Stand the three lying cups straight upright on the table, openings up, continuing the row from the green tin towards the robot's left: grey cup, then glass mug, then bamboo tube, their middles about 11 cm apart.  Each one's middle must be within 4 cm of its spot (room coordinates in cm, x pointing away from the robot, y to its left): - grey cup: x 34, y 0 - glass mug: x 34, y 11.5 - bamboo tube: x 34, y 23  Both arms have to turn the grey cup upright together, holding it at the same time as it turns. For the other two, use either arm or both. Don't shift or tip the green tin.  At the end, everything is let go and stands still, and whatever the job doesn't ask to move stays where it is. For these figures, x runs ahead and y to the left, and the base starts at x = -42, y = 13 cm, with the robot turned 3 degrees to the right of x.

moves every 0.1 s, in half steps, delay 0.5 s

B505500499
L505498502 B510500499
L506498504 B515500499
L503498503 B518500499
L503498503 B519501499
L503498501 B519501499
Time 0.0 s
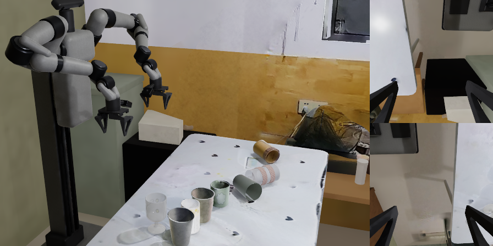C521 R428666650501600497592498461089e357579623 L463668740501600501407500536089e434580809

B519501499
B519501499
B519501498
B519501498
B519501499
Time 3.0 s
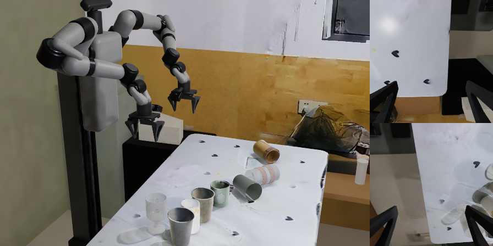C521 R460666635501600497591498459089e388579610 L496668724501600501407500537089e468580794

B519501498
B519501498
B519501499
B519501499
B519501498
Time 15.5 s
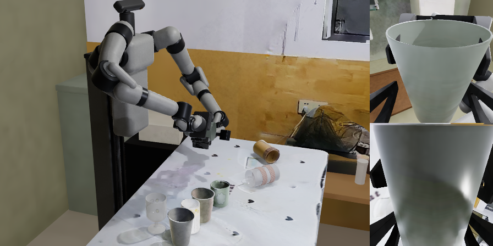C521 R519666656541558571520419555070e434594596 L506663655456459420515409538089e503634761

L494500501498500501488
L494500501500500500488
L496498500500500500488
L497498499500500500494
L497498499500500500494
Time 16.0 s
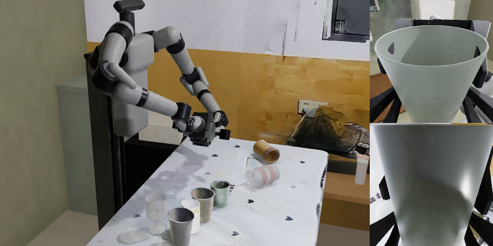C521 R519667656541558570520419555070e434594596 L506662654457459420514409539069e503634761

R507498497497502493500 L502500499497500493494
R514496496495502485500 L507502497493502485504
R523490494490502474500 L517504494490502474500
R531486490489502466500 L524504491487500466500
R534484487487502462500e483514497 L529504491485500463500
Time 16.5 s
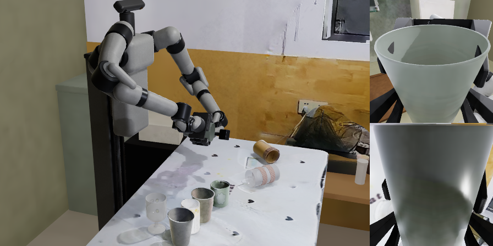C521 R519667656541558571520419555070e433595596 L505662654457459420514409539066e503634761

R531484490487502462500e483520497 L529504491486502465500
R531482490488502464500 L526504490486502465500
R529482491488502464500 L528502489486500465500
R529482491487502462500 L531502490486500465500
R529482491487502462500 L531502490486500465500
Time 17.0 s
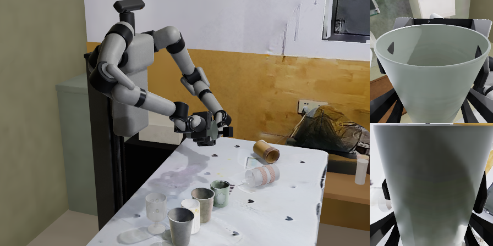C521 R523665656551554567504421561070e432595596 L509664654449462423497411546066e504634759

R527482492487502462500 L531502490486500465500
R526484495488502464500e492532502 L531504490486502465500
R524484495488502464500e493536503 L532504492486502465500
R523486494487502462500 L532504492486500465500
R522486496487500462500 L532504492486500465500
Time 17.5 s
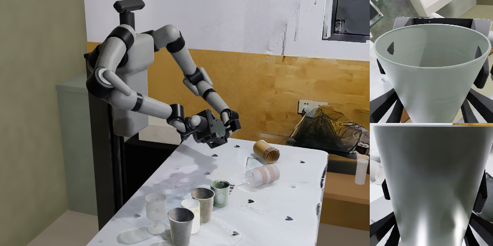C521 R529662654567543561481431570070e429600596 L515665652438471427471423556066e506633754

R524486495488500464500 L534504493486500465500
R524486495488500464500 L534504493486500465500
R524486495489500461500 L534504493486500465500
R522488494489502461500 L534504493486502465500
R521488497488502464500 L534502493486502465500e514488474
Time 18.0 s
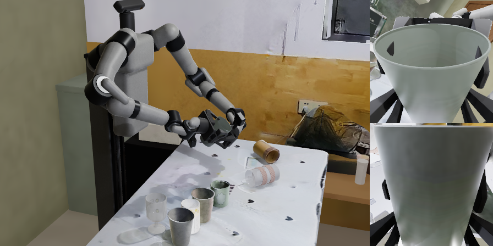C521 R534659652579526555461452578070e428607597 L522666649429484431448446566066e508633749

R519488498489500466500e529510511 L530500493488502468500e515484475
R517488499491500471500e535502510 L529500496489500472500
R515488500491500476500 L523502498492500477500
R510492502496500486500 L514500498494502487500
R509494500497500488500e524492504 L513502500498502490500
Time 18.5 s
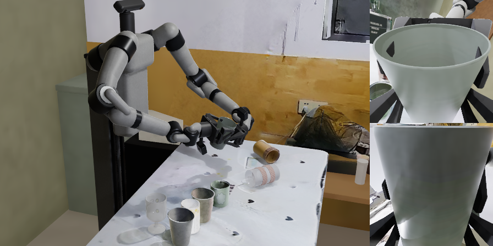C521 R539658651584506553449477583070e430614599 L530668647427498432435473571066e510633744

R507494501496498486500e531486505 L513500500495500489500
R513486500495498485500 L515498500494500487500e512484488
R512488501494500487500 L517496499494500487500e513480485
R508490498496500486500 L514498498496502486500
R506494499497500488500e528490507 L513500499497500488500
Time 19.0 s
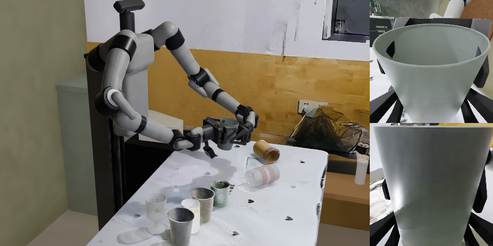C521 R542657650585495553447490584070e434617601 L534668646427506432432488572066e512632741

R503496503498498492500e525488506 L510502502499500494500
R505492502 L506500504
R503494503 L505500502
R503496501 L505500502
R503496501 L505500502
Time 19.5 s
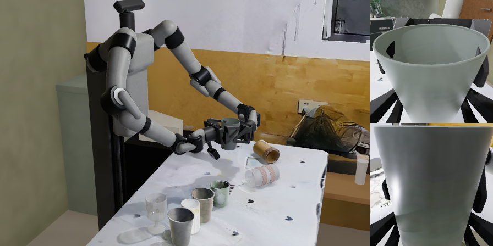C521 R543656650584488553447499585070e439616602 L537668645428512432432499573066e513630738

R501496502
hold
hold
hold
hold
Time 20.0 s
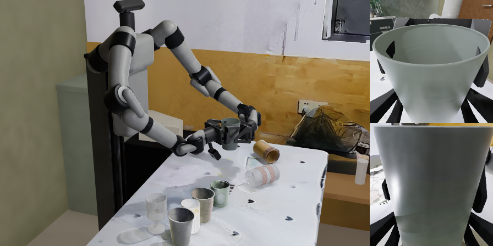C521 R544656650584487553446500584070e441615603 L537668645428512432431500573066e513629738

hold
R499498503500500500520
R501498502500500500520
R502502499500500500514
R500504500 L503496497
L501496497
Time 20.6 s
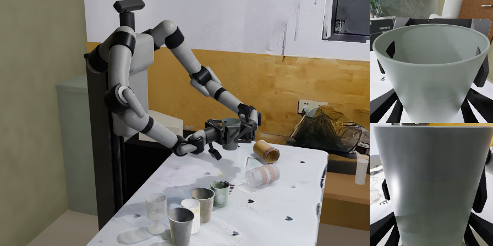C521 R544656650584487553446500584070e442615603 L537668645428512432431500573066e513629737

R497506499 L503496497
R499504498 L503496497
R475504483
R449504466
R439506458
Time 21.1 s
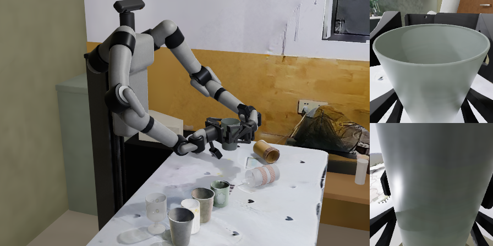C521 R544655650583486554446501584089e442615602 L537668645427512433432500573066e513629737

R442494461501504506500e478444481
R446468468504504505500e483426482
R467454471
R488462468506514504500 L494528492500488500500e498500505
R482490480514520516500 L489556485500474500500e488514512
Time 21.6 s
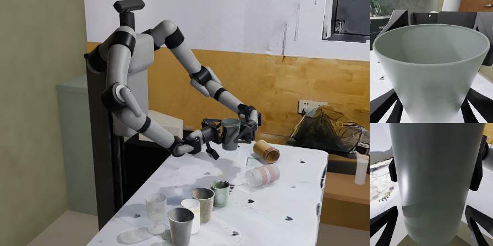C521 R539655646583486554446502584089e439613601 L537668645428512432432500573066e513629737

R478504490512516516500e493468499 L484560490502478499500
R482508484512518516500e497466499 L489566496503476501500
R490496478513522514500 L485566487502472499500
R492492484512518512500 L485552487499478498500
R486496489513516514500 L475560489500480500500
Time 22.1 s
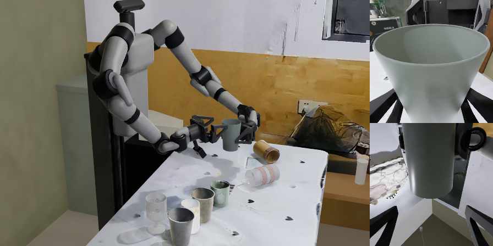C521 R529650640587487548451495587089e434601598 L537670643432511428427501569066e513630738

R481508482514522520500 L485564483500472500500
R483504486512518516500 L487556486500476500500
R483504488514518516500 L475560485501478502500
R486504484514520516500 L481558482500476500500
R484504490514516516500 L483552482500478500500
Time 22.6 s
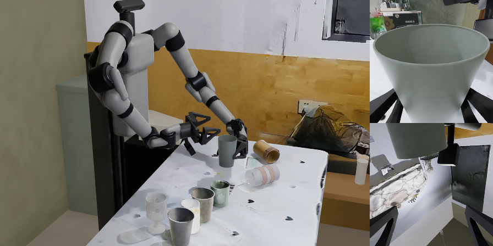C521 R524651637594495533467477592089e430595597 L535687640452512413413500549066e507637740

R490504492507510510500 L483530488498490501500
R497500493 L491522491498494501500
L503520492499494498500
L498522490499494498500
L491520491
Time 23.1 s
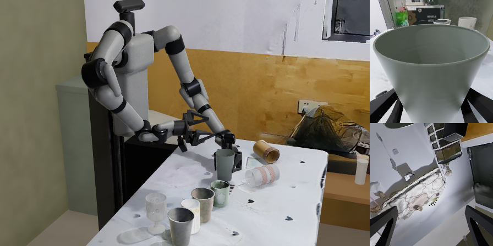C521 R520652635598504519484463592089e425592597 L533700637471514405404500529066e502643738

L494516492498496501500
L497510493
L493506494
L494506496
L495508498
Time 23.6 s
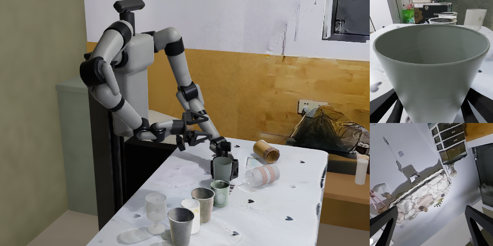C521 R520652634599507516488461591089e424591597 L531708635477514404403500523066e499646734

L496510495
L493508494
L491506495e492506493
L491506500500500500520
L490508502500500500520
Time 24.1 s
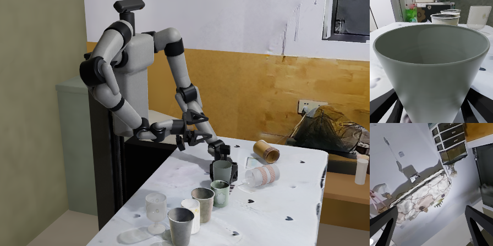C521 R520652634599507515488461592089e424591597 L532710635480513403402500521066e497648730

L492504502503502501514
L497502499
hold
hold
hold
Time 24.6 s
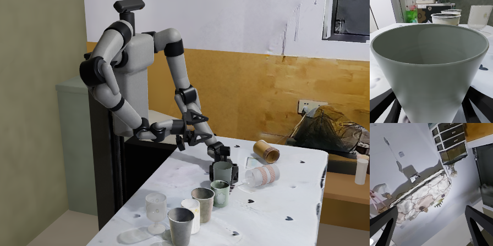C521 R520652634599507515489461592089e424591597 L531711634480512403402500520076e497648728

hold
hold
hold
hold
R495502498504504505500 L504494522
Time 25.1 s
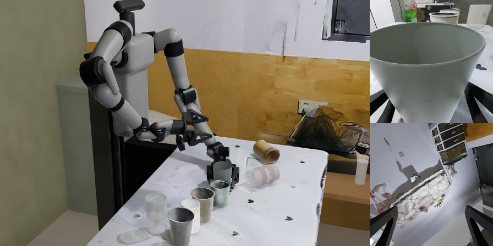C521 R520652634599507515489461592089e424590597 L531711633479513403402500521084e496648730

R490502493509510509500 L509490542
R484504490513516514500 L517482569503500497500
R482504484514520516500 L523476582505500496500
R480504485515522517500 L528472564512504488500
R479504483516522519500 L532474545519506480500
R480502485517522518500 L531470519523510474506
R479502483516522517500 L532468507524512471506
R480504485516522519500 L533472505526512470500
R480504485516522519500 L531472505526512470500
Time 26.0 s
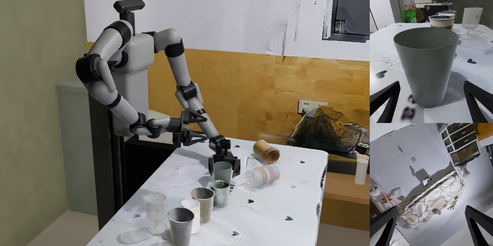C521 R516654632599517505504452588089e421588597 L534707646478515404402501522084e499645742

R480502485516522517500 L531476510527510472500
R478504486516522517500 L530474508525510473500
R478506486516522519500 L531472505525510473500
R478504486516520519500 L531472505527512472500
R480502485516520517500 L528474504526512470500
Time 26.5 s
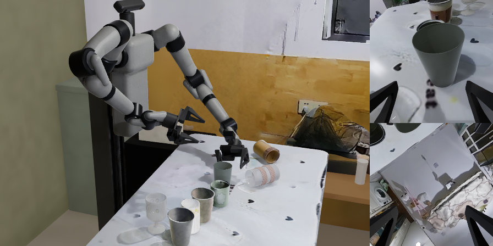C521 R511655628593535488531442575089e415583598 L542701650476543413408518534089e508632751

R479502483516522517500 L528476504524512471500
R482500484515522517500e494474507 L527488505525512473500
R482500484515522517500e497472508 L528496507527512472500
R484498485515522517500 L521502503526514475500
R486496489516520517500 L519502498526514475500
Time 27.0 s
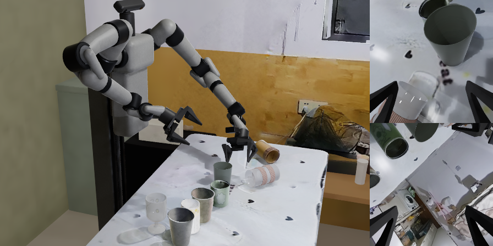C521 R505657625582553479554439558089e411578599 L550696652482567428417529548089e514620752

R484496485516520515500 L519504493526514475500
R480502481515522517500 L524506500526512475500
R480504485515522517500 L526508503526512475500
R483500488516522517500e502478508 L523508503526514475500
R481502487516522517500e502474508 L522506501528514474500
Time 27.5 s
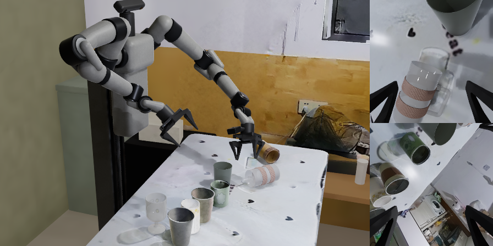C521 R500658623567569474573443537089e408573601 L559695655495585447431535563089e518612748

R487496482514520516500 L524506500528512474500
R489500485511518515500 L521504497522510477500e502498475
R490500487510516511500 L514504498518510481500e500502480
R490502487506512508500 L506506499512508488500
R495498489504508505500e505484506 L500508500510506493500
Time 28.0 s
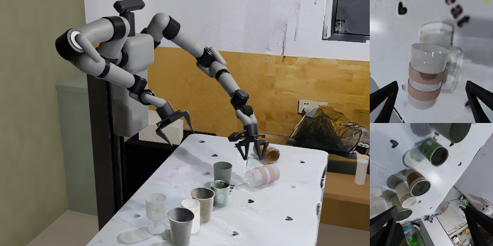C521 R493660619549583473587452512089e406569602 L567697657512594469446532578089e520608742

R497500495503504503500e507486506 L499504498505502497500
R509494491 L497502497
R511492495 L493504499
R507496497 L494504501
R507496497 L493504499
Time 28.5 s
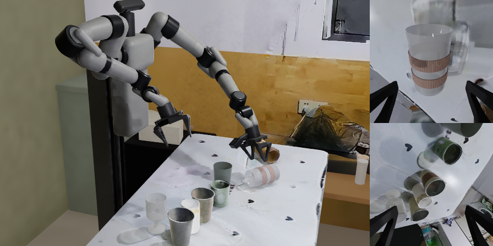C521 R490660618538589476592461499089e406567603 L571698658524595481456529585089e520607737

R505498496 L493504499
R503498497 L495504498
L495502498
L497502499
hold
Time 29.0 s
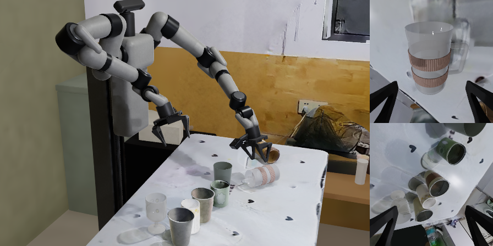C521 R490660617536590477593462497089e406565604 L572698658525595482456528585089e520607736

hold
hold
L509526491
L519554484
L516560477
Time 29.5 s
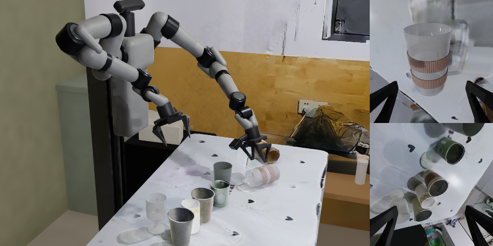C521 R490660617537590476592462497089e406565604 L571698658525595482456528586089e520609734

L507560472
L509556472
L506544480
L499530483
L500518485
L501506488497500499491
L497502493497500499491
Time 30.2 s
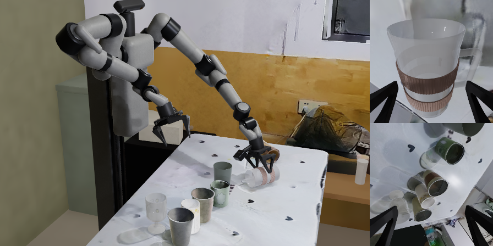C521 R490660617537590476592462497089e406565604 L577712656526595484456526586089e518615725

L497500495498500501482
L501500497498498501482
L498500496498500501482
L498500496497500499482
L499500498497500499491
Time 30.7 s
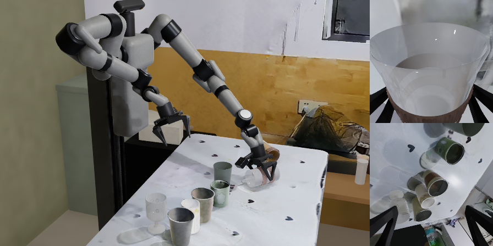C521 R490660617537590476592462497089e406565604 L578716654525595484456526586083e516618718

L500500500498500501491
L499464498498500501491
L500432500
L509440505
L529462511502498495490
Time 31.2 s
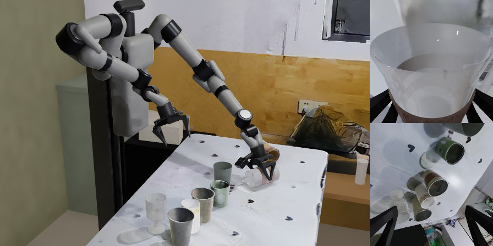C521 R490660617537590476592462497089e406565604 L577716653526595483456527586074e516618718

L516488510
L505496506
L505496506
L506494504
L507494506
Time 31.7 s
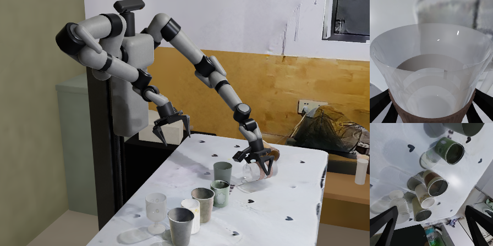C521 R490660617537590476592462497089e406565604 L575708651524595481457528586074e518615723

L505494502
L505496502
hold
hold
hold
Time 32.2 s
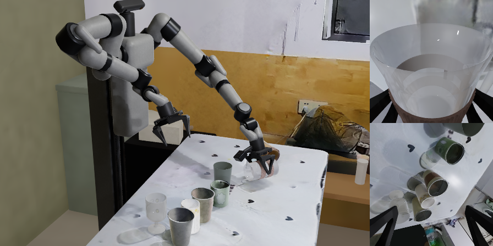C521 R490660617537590476592462497089e406565604 L576708652524595482456527586074e518614724

L487496501490496511490
L473496504480492523490
L467498511474490530490
L466502511474490530490
L464502508472492530490
L462500504472492530490
L462498504472490530490
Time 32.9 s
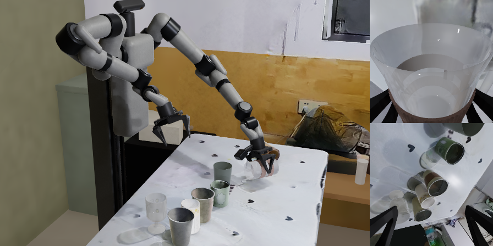C521 R490660617537590476592462497089e406565604 L575707652520596479453528584074e519614725

L464496503471490529490
L464498503471492529490
L462498504472492530490
L460500505474490530490
L462502509475490531490
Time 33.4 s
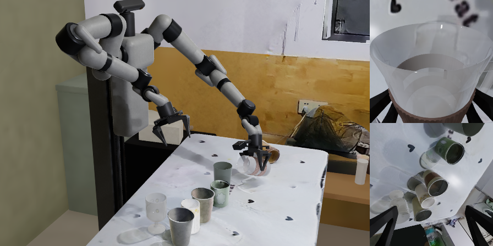C521 R490660617537590476592462497089e406565604 L566707655496590457437531571074e518617735

L465500510475490531490
L461498507472492530490
L462500509472492530490
L464502512475490531490
L463502511475490531490
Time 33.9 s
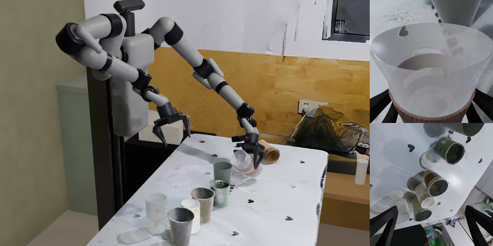C521 R490660617537590476592462497089e406565604 L558705656479575437424528559074e516622742

L462500509472490530490
L464500508473490532490
L461500507475490531490
L460498505474490530490
L462496504473492528490
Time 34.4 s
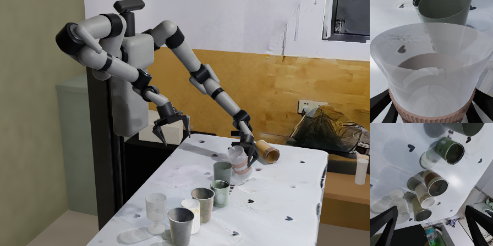C521 R490660617537590476592462497089e406565604 L550704657468554422415520549074e512629745

L476496500482494519490
L485506496488496512490
L489510496489498510490
L490510493489496510490
L486510493493498508490
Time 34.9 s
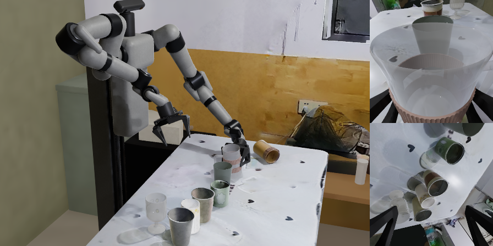C521 R490660617537590476592462497089e406565604 L542703660465525410407505538074e506637747

L489510494495498503490
L496508495
L497506495
L495508494
L495506494
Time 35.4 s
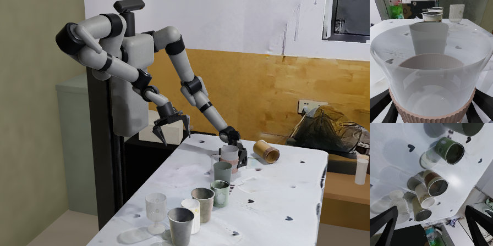C521 R490660617537590476592462497089e406565604 L539706661465517408407499536074e503642744

L495502494496500502517
L493500494498500501517
L494502496498500501514
L496504500
L492502497
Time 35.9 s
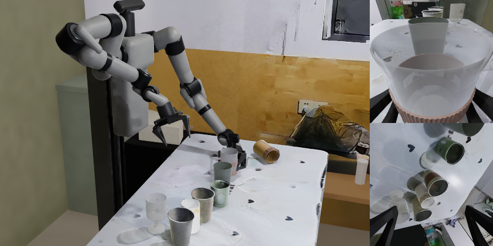C521 R490660617537590476592462497089e406565604 L540708661466516407406500535074e502643741

L493502499
L496502500
L496502502
hold
hold
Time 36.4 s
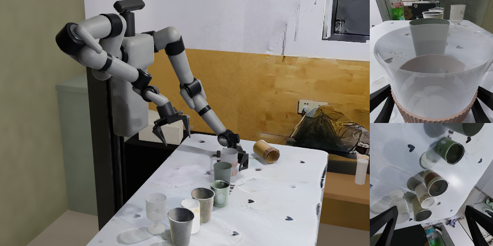C521 R490660617537590476592462497089e406565604 L540707660466515407406500535089e502643740

hold
L507494519
L516488539
L527478567504498500500
L535470585508498498500
L541466580522492499500
L546460567530486497500
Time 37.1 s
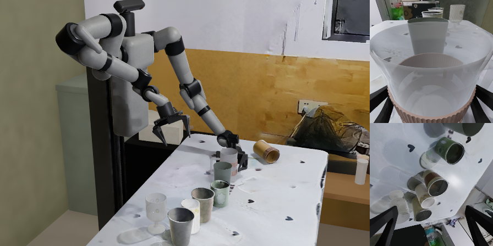C521 R490660617537590476592462497089e406565604 L540707660466514407406500534089e502643743

L548452551535484495500
L551454549539482493500
L548454546539482493500
L548452542537480494500
L548452542540480495500
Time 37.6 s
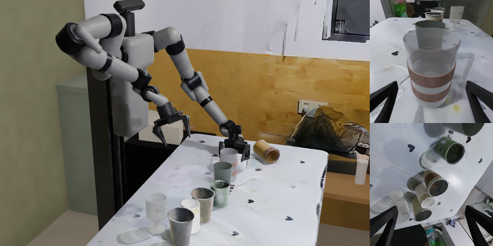C521 R490660617537590476592462497089e406565604 L545700674470523407405496530089e504634757

L545452541540482495500
L547448540537482494500
L547450540537482494500
L543458540537482494500
L542464538537482494500
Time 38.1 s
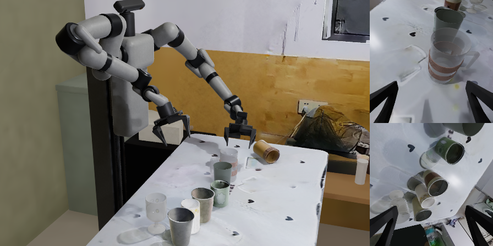C521 R490660617537590476592462497089e406565604 L554691684485552416401492513089e508611771

L539484537538482496500
L539502537538480496500
L537518533538482496500
L534528526535484495500
L538530531535482495500
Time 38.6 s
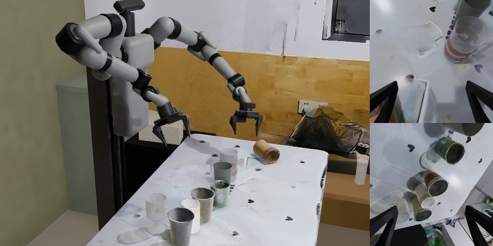C521 R490660617537590476592462497089e406565604 L563682692497574433400493497089e510596774

L537528533538482496500
L537526532538482496500
L538526529535482495500
L538528529536482497500
L538526529536482497500
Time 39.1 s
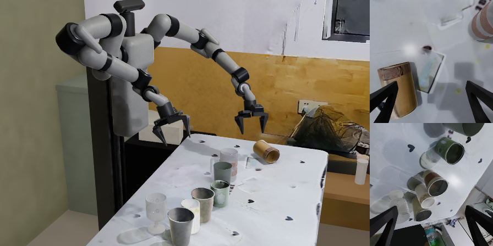C521 R490660617537590476592462497089e406565604 L571686702508592461402500480089e513594769

L533518520531486496500
L530512513524488495500
L522506510518490496500e508520461
L517502508513492499500
L509500505506496499500
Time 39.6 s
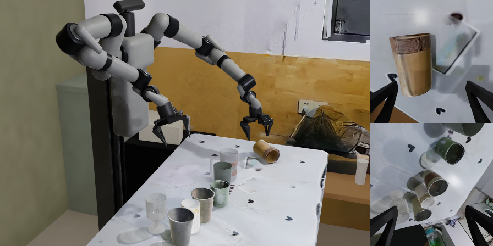C521 R490660617537590476592462497089e406565604 L579695712514599494407511466089e518599758

L500502504
L502498504
L502498504
L502496504
L501498502
